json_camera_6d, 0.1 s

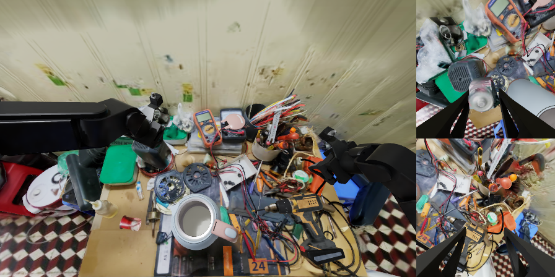R 344 72 512, -17 13 98, 78 -59 21, 70. L -172 -3 525, 11 28 95, 90 39 -22, 48. Base. Camera 730, 0 -50 -86
{"right": {"position": [0.344, 0.072, 0.512], "rotation": [-0.605, -0.797, 0.000, 0.778, -0.591, 0.213], "gripper": 0.070}, "left": {"position": [-0.172, -0.003, 0.525], "rotation": [0.431, -0.878, 0.211, 0.896, 0.388, -0.216], "gripper": 0.048}, "base": [0.000, 0.000, 0.000]}

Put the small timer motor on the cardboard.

{"right": {"position": [0.341, 0.075, 0.516], "rotation": [-0.659, -0.752, 0.005, 0.732, -0.640, 0.236], "gripper": 0.072}, "left": {"position": [-0.178, 0.008, 0.516], "rotation": [0.431, -0.883, 0.187, 0.895, 0.392, -0.212], "gripper": 0.005}, "base": [0.000, 0.000, 0.000]}
